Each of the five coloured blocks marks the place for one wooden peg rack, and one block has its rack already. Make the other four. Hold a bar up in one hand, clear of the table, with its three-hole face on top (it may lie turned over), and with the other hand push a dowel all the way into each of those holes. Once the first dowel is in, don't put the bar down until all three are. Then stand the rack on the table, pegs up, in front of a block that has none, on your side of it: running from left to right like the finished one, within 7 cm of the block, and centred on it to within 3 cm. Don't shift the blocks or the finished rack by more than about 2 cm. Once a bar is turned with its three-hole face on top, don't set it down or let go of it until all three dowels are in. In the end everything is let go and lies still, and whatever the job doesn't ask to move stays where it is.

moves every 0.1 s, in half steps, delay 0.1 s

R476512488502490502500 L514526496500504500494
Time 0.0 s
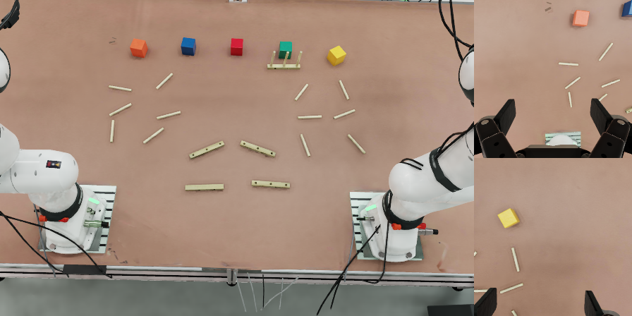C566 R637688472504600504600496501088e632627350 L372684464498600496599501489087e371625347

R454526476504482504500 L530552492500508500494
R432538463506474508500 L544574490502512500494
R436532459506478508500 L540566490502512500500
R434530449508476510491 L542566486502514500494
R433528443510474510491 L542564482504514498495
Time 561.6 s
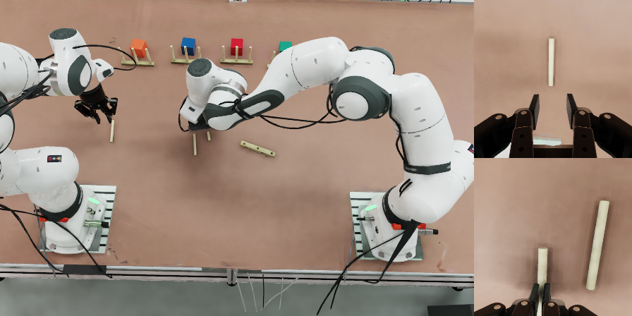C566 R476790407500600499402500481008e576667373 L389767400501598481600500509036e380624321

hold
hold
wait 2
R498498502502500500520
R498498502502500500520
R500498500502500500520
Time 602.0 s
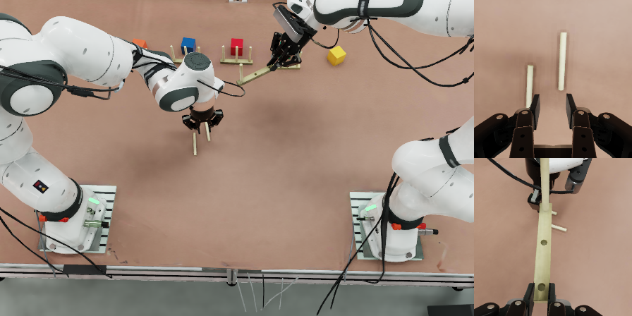C566 R530733434446579471452500588017e643638372 L475775397499600495598502520034e397632354

L494480508510504498500
L494480508510504498500
L494480508510504498500
L494480508510504498500
L494480508510504498500
L494482506510504498500
L494486502506502498500
L494492500
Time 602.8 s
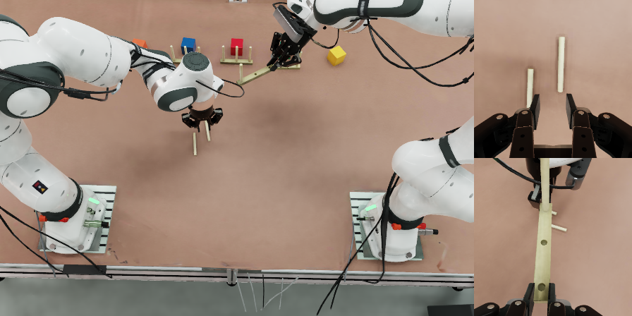C566 R530733434446579471452500588017e643638372 L474774398499600498598501519034e397632353

L496498500
hold
hold
hold
hold
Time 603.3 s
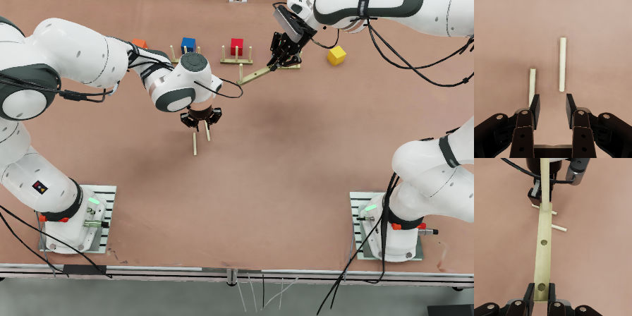C566 R530733434446579471452500588017e643638372 L474773398500600499598501519034e396631351

L508526514
L514548524500502500500
L514550524
L518562524
L524564524498502502500
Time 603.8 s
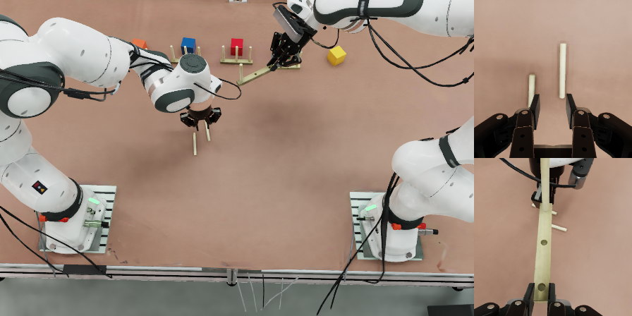C566 R530733434446579471452500588017e643638372 L473776400500600500598500518034e397632353

L528560526
L528546522
L524542516
L522538512
L518536510
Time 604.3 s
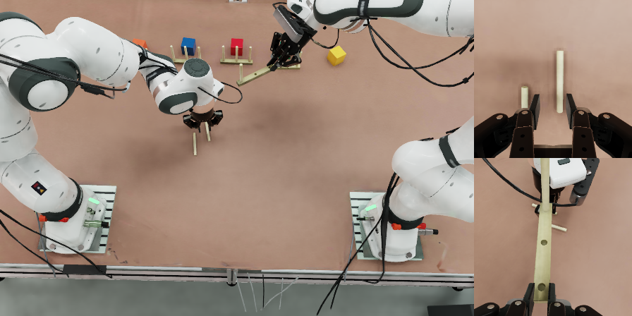C566 R530733434446579471452500588017e643638372 L474783403499600500599501517034e401636359

L516530508
L516530508
L516530510
L516528510
L516528510
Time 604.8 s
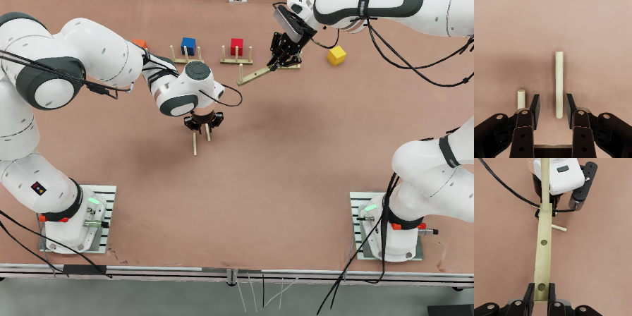C566 R530733434446579471452500588017e643638372 L475786403499600500599501517034e403637360

L514524508
L514522508
L514520508
L514518508
L514518508
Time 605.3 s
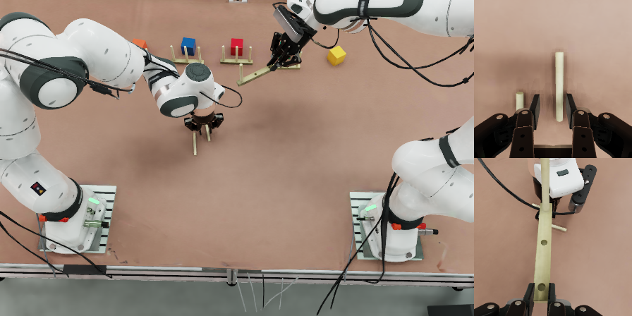C566 R530733434446579471452500588017e643638372 L475788403499600500599501517035e404638361

L514518508
L514520510
L514520510
L514518508
L514518508
L516516508
L514516508
L514516508
L514516508
L514516508
L514516508
L512516508
L510512506
L504508504
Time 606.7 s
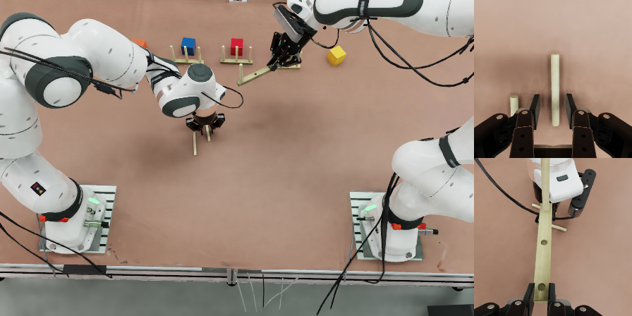C566 R530733434446579471452500588017e643638372 L476790404499600500599501517034e405640363

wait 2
L496496498
L496496498
L496496498
L496496498
L496496498
L496496498
L496496498
L496496498
L496496498500500500465
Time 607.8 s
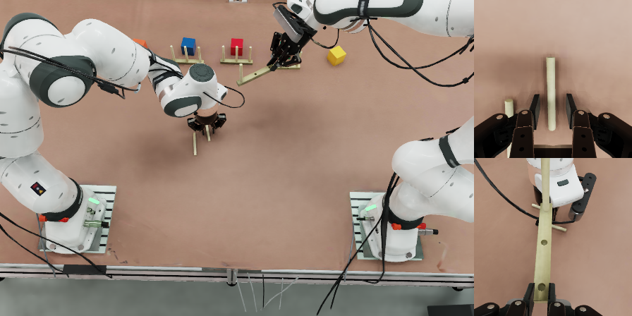C566 R530733434446579471452500588017e643638372 L477791404500600500599501517034e406641364

L496496498500500500465
L496496498500500500466
L492494494500500500480
L492494494500500500492
L492494494500500500492
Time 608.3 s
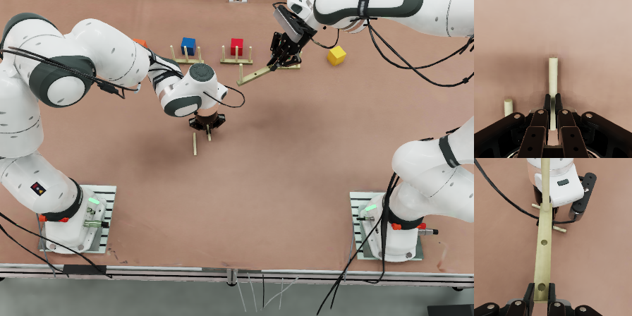C566 R530733434446579471452500588017e643638372 L477791405500600500599500517008e406641364

L492494494500500500492
L492494494
L492494496
L492494496
L494494496
L496494498
L498494498
L498494498
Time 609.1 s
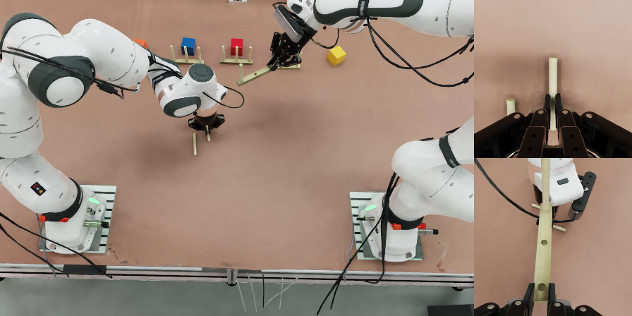C566 R530733434446579471452500588017e643638372 L477790404499600500599501517008e406640363

L498494498
hold
hold
hold
hold
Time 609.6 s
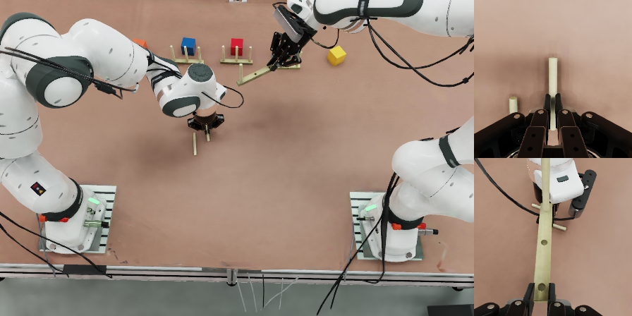C566 R530733434446579471452500588017e643638372 L476790404499600500599501517008e405639362

hold
L502470502498500498492
L502440504496500498492
L502416504494500498492
L500402516486498492492
L500398526478498484492
L500422528480498484492
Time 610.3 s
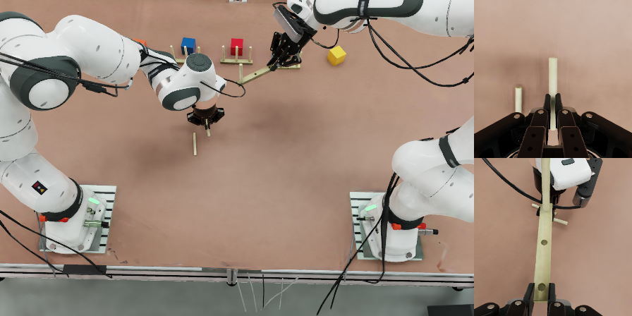C566 R530733434446579471452500588017e643638372 L477779405502600497598499519008e400636359

L502430540474498480492
L510432544468496476492
L516448536472498478492
L520440544470498474492
L524434546466496472492
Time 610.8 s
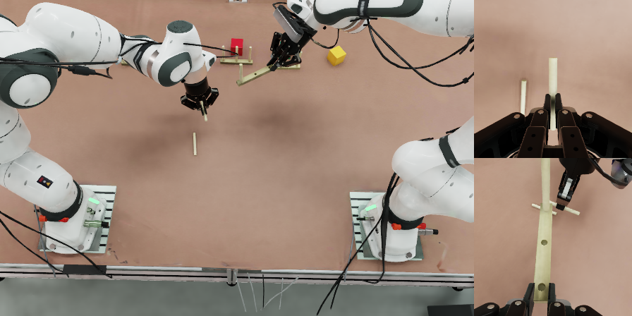C566 R530733434446579471452500588017e643638372 L475766411513598483597491524008e393632357

L524444536470498476492
L526436544468498472492
L532430548466496468492
L534446538472498472492
L538442546470496470492
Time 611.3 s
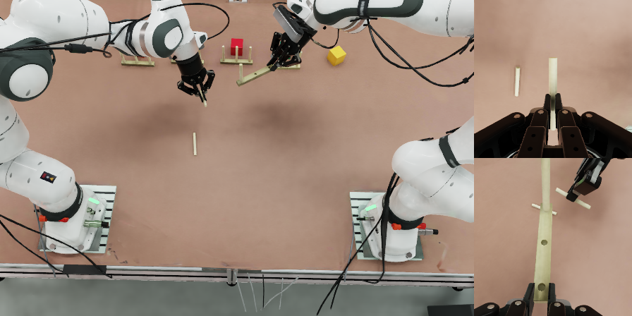C566 R530733434446579471452500588017e643638372 L475753417527591467594484531008e389632360

L544438548464494466492
L542454540470496470492
L544448548468496468492
L550440548464494464492
L560424549458494460492
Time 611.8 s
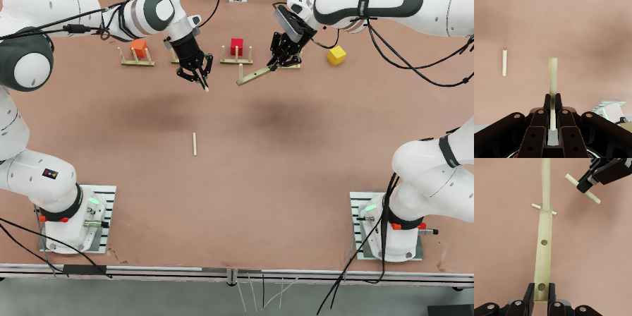C566 R530733434446579471452500588017e643638372 L478742422540579454589478540008e387634365

L561416553458492456492
L552440549470496466492
L554440545470494464492
L562434541466494462492
L554444533472494468492
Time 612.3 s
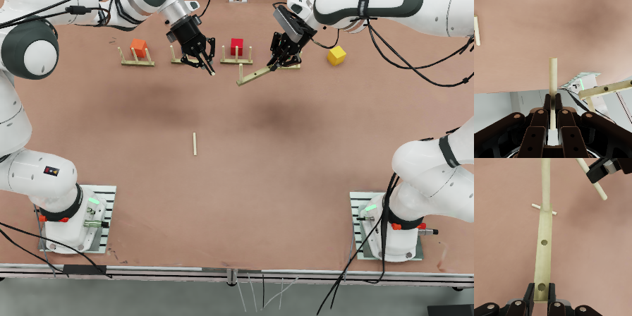C566 R530733434446579471452500588017e643638372 L484729426555560442582473550008e386638374

L556440537470494468492
L560432539466490466492
L552440535470492470492
L554436537468490468492
L556428539464490466492
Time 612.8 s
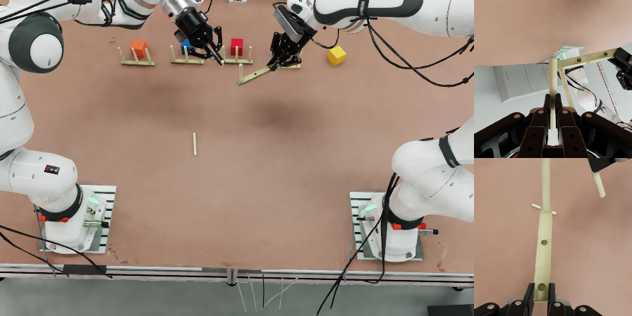C566 R530733434446579471452500588017e643638372 L492719427565541436576469557008e385643380

L548438538468490472492
L550440536468490472492
L556440535468490470492
L562448523472490472492
L566462513476492476492
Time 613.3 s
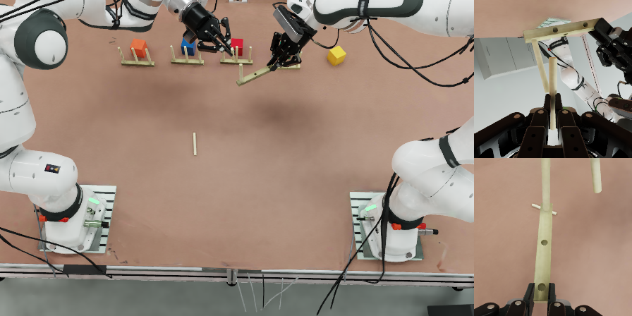C566 R530733434446579471452500588017e643638372 L501708428572521434569470566008e386647384

L566482503482494482492
L568496499488494486492
L568510499492494490492
L566516501494492492492
L550514508496492492492
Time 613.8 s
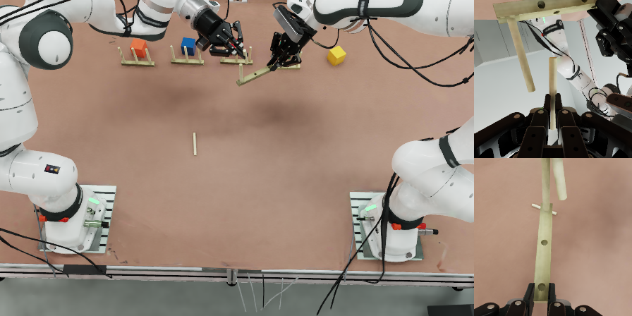C566 R530733434446579471452500588017e643638372 L510706423573512433568471568008e388649386

L538516516496492492492
L530518520496492492492
L524522526498492492492
L522526526498492492492
L522526526498492492492
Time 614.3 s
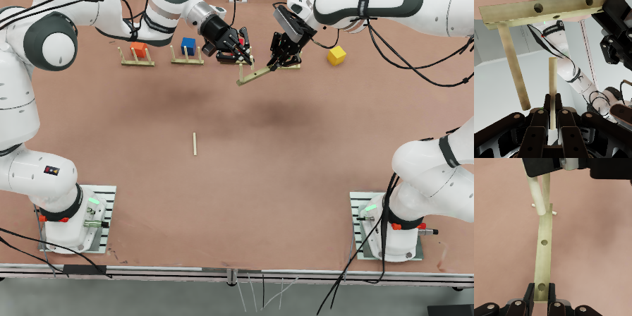C566 R530733434446579471452500588017e643638372 L514709420573512432568473568008e390650386

L520526526498492490492
L518524526500492490492
L516524526500492490492
L516524526502492490492
L516524526502492490492
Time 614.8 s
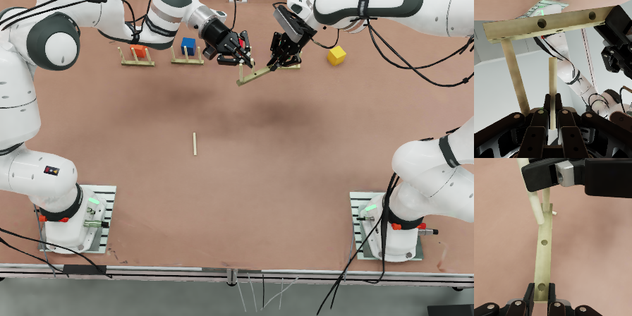C566 R530733434446579471452500588017e643638372 L515712420573511433568474569008e390652387

L516520526502494490492
L514516524502494492492
L514512524502494492492
L514510526502494492492
L514510526502494492492
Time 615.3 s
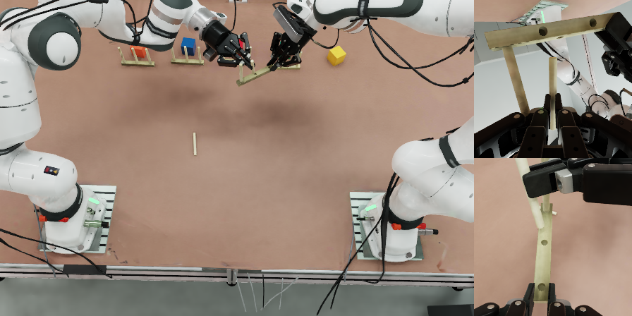C566 R530733434446579471452500588017e643638372 L515714420573511433567473569008e390653388

L514510526502494492492
L514510526502494492492
L514510526502494492492
L514508524500494492492
L512504520500496492492
L510500514500496494492
L508496510
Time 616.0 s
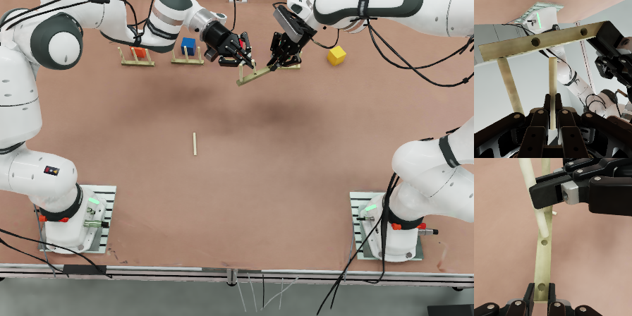C566 R530733434446579471452500588017e643638372 L516716423575509434565471570008e391654389

L506494506
L506494504
L504494504
L504494504
L504494504
L504494504
L504494504
L504496504
L502496502
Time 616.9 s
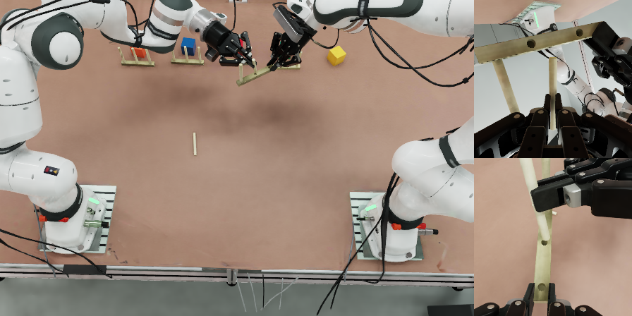C566 R530733434446579471452500588017e643638372 L516715423576508435564470571008e391654390

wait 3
L500504502
L500510502
L502510500
L502512500
L500512500
L500512500500500502492
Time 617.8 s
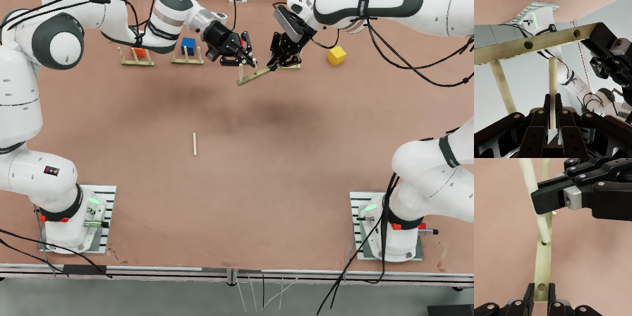C566 R530733434446579471452500588017e643638372 L517716423576508435564470571008e391655390

L500512500
L500512500
L500512500
L498512500
L498512500
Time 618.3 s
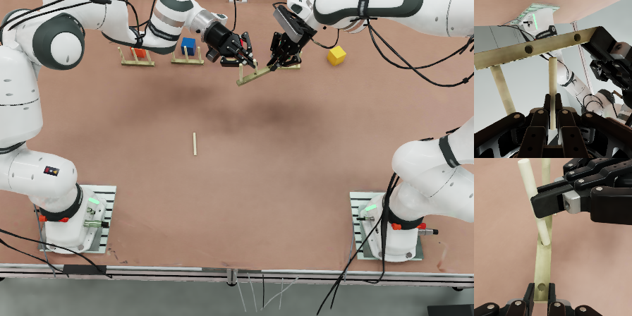C566 R530733434446579471452500588017e643638372 L517717424576509436564470571008e391655390

L498512500
L498512500
L498512500
L498512498
L498510498
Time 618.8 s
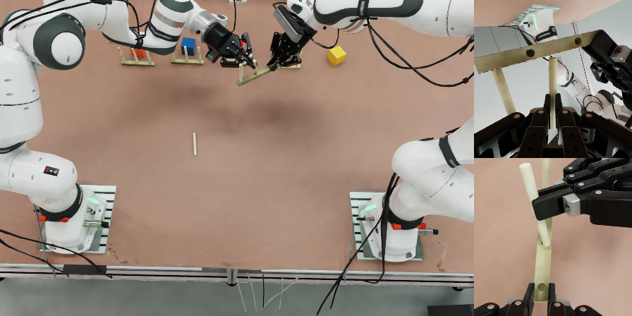C566 R530733434446579471452500588017e643638372 L517717424576509436563470571008e391655390

L498508498
L498508498
L498508498
L498508498
L498508498
L498506496
L496506496
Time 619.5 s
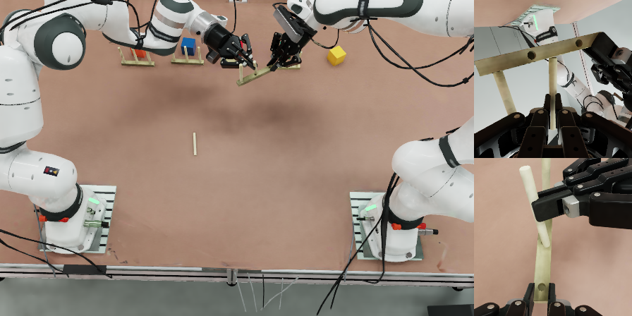C566 R530733434446579471452500588017e643638372 L517718423576509436564470571008e391656390

L496506496
L496506494
L496506494
L496506492
L494506492
L494508490
L494508488
L494508488
L494508490
L494508490
L494508490
L494508490
L494508490
L494506490
L494506490
R500498504 L494506492
R500496504 L496504492
R500496504 L496504492
R500496504 L496504494
R500496504 L496502494
R500496504 L496502494
R500496504 L496502494
R500496504 L496502494
L496502494
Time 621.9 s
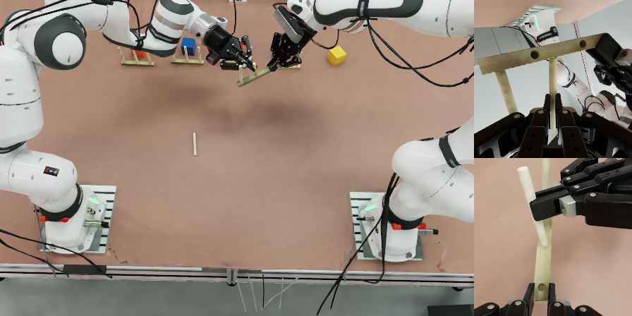C566 R530733434446579471452500588017e643638372 L517719423576508435564470571008e391656390

L496498496
L496496496
L496496496
L496496496
L498496498494500502492
L498496502488502504492
L498494506480502504492
L500494510474502506492
L500496512470502506492
L500496514468504504492
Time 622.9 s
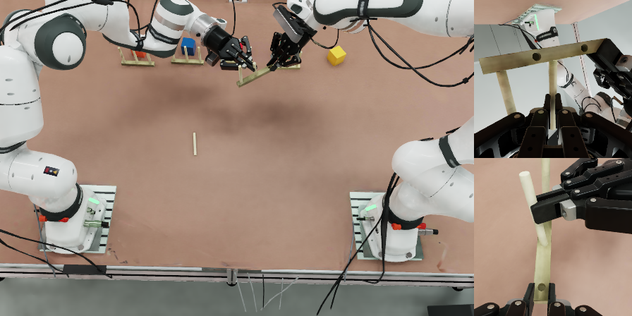C566 R530733434446579471452499588017e643638372 L517719423577507436564475573008e391656391

L500498516466506504492
L500498518466506502492
L500498516472506502492
L498498512480506500492
L498498510486504500492
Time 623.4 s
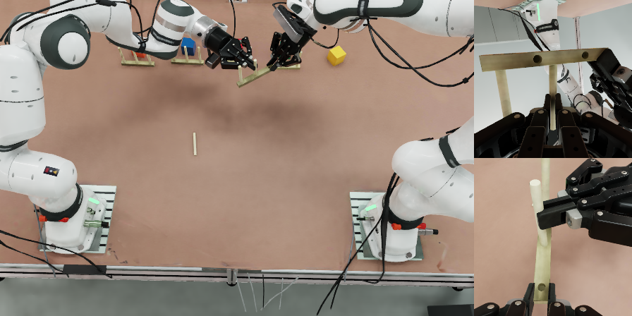C566 R530733434446579471452500587017e643638372 L518720425576500435564486576008e392660394

L498498508488504500492
L498498508490504500492
L498500508490504500492
L500500508490504500492
L500502508490504500492
L500502508490504500492
L498502506492504500492
L498500506492504500492
L498500506492506500492
L498500506492506500492
L498500506492506500492
L498500506492506500492
L498500504492504500492
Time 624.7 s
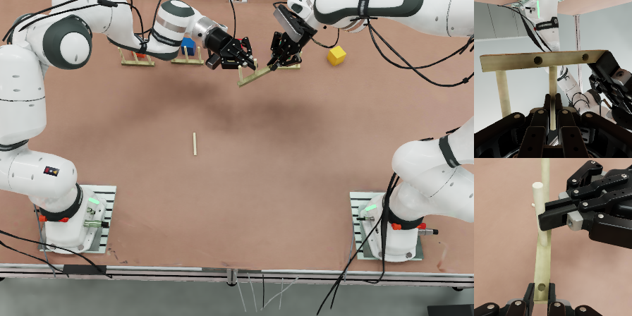C566 R530733434446579471452500588017e643638372 L518720425576498435564488576008e392662395

L498500504494504500492
L498500504494504502492
L498500504494504502492
L498500502494504502492
L498500502496504502492
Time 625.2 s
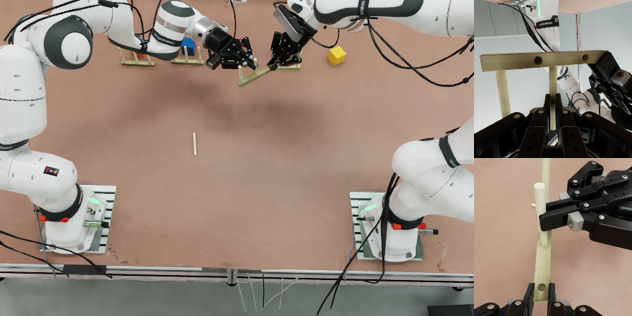C566 R530733434446579471452500588017e643638372 L518720426576497435564489576008e392662395

hold
hold
hold
hold
hold
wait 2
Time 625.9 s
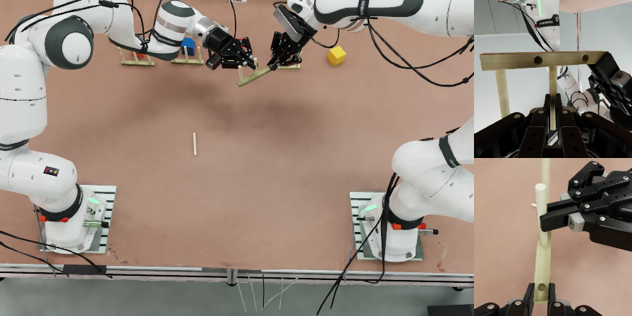C566 R530733434446579471452500588017e643638372 L518720426576497435565490576008e392663395

hold
hold
hold
hold
hold
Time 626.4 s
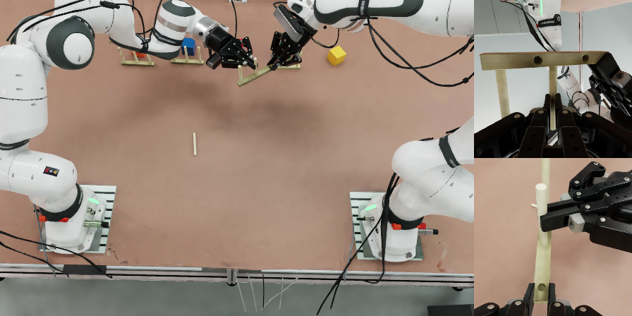C566 R530733434446579471452500588017e643638372 L518720426575497434566491575008e392664396

hold
L498500500500500500516
L498500500500500500516
L498500500500500500516
R498502496 L500496504500498498508
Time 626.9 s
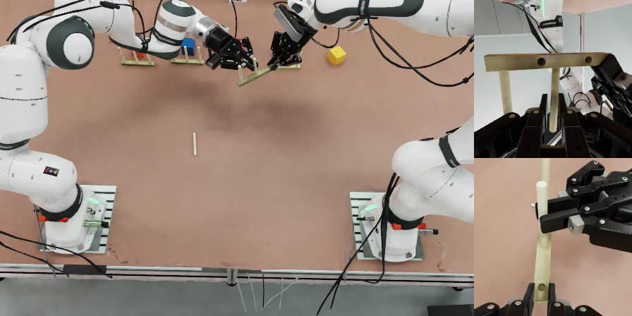C566 R530733434446579471452500588017e643638372 L517721425574498433567491574020e392664396

R496502494 L502494508
R494502492 L500492510
R494502492 L480494528
R494502492 L458494548
R496502492 L433494559
R496502494 L421492567
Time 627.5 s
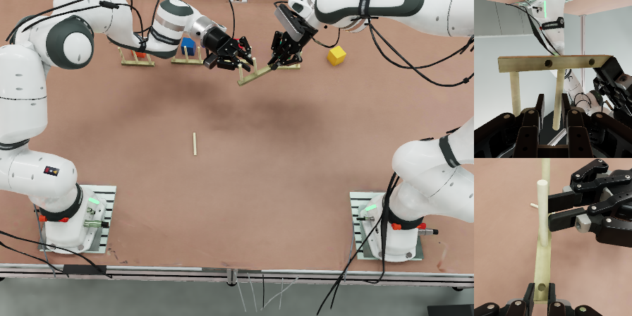C566 R531733435446579471452500588017e644638372 L514722427574498433567491574024e391664396

R498502494 L427492561
R498504496 L428498545504498500500
R498504496 L428506531510500502500
R498504496 L440520503522506508500
R500504496 L450528482532508512500
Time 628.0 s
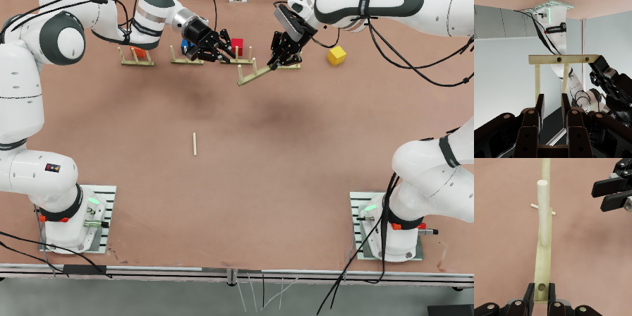C566 R530732434446579471452500588017e644638372 L498724435573501432568492573024e385664398

R500504496 L460532460542512516500
R500504496 L469534444548512518500
R500504496498500502490 L471542436552512521500
R500504496496500506490 L473548432554512521500
R500502496494500508490 L469550430556512521500
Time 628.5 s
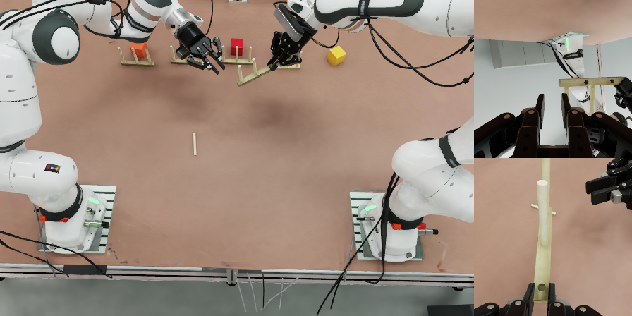C566 R530732434446579471452500588017e644638372 L489733429564524427577486563024e385657393

R500502498494500510490 L465552430556512521500
R500500500494500512490 L463552432556512521505
R500500500494500514490 L459552432556512521505
R500498500492500516490 L457550434554514521506
R498496498492500516490 L455550434554514521500
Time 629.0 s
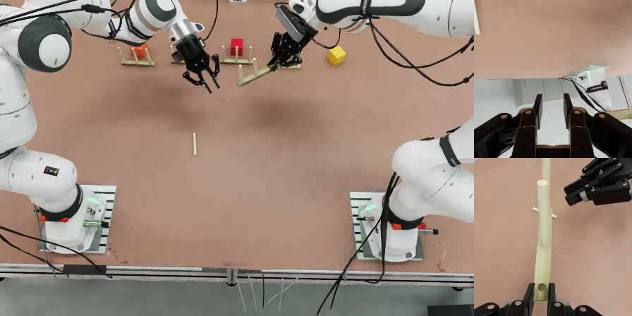C566 R530733434444576469452500588017e646640374 L484744417550554432585482549028e388645381

R498496498494500514490 L455550436554514521500
R496494498496500510490 L455550436556514521500
R496492496496500508490 L453550436556516521500
R496492496498502506490 L451548436554516521500
R496492498498502506490 L451546436554516521500
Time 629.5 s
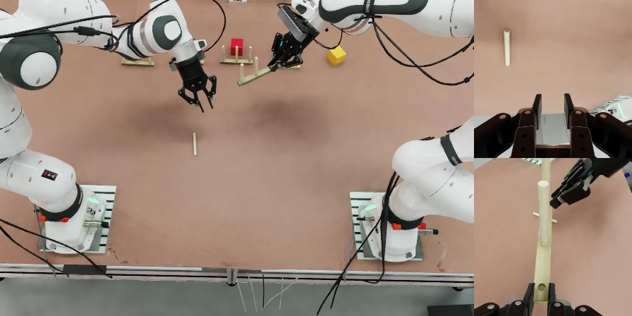C566 R531734434441573467451500587017e648642376 L478756406533578447592484535030e390635366

R496492498498502506490 L451544438552516521500
R498492498 L451544438552514523500
R498492498 L453542438552514523500
R498492498 L464524456538508514500
R498492498 L466520460536508510505
